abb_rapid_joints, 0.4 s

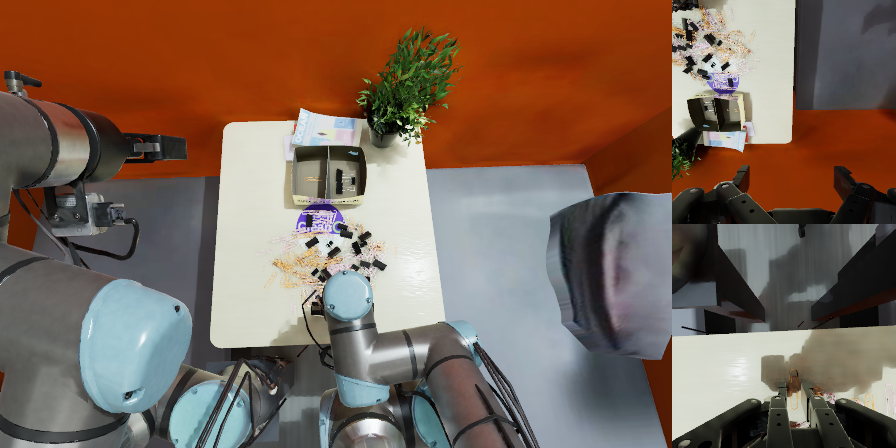R joints 98 -116 159 -133 -90 10, 179 -32 17, 0 0 -100, 5 100 0, 19. L joints 72 -126 112 -102 -82 -15, 372 244 423, 47 -1 -88, 2 100 0, 88. Camera 109 -3 871, 31 -3 -95, -4 -100 2
T_ROB_R: MoveAbsJ [97.6,-116.2,159.4,-133.3,-90.1,10.4], vmax, fine, tool0;
T_ROB_R: g_MoveTo 19.4;
T_ROB_L: MoveAbsJ [71.7,-126.1,111.6,-102.3,-82.3,-15.4], vmax, fine, tool0;
T_ROB_L: g_MoveTo 87.6;

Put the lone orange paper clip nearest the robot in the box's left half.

T_ROB_R: MoveAbsJ [97.7,-114.9,159.8,-134.8,-90.0,10.4], vmax, fine, tool0;
T_ROB_R: g_MoveTo 18.9;
